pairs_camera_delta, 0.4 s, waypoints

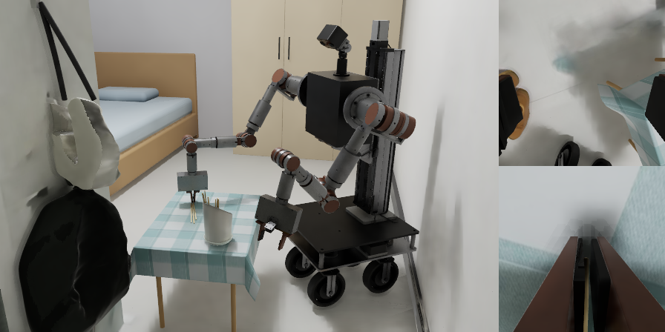R -278 164 2195, -3 89 46, 98 -6 18, 4. L 74 257 1520, -23 94 25, -84 -32 44, 72. Camera 923, 0 -94 -34

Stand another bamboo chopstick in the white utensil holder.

R: position x=+3 y=-37 z=-26 rotation rx=+0.9 ry=-4.8 rz=+2.1 grip=-4 | L: position x=+0 y=+0 z=+0
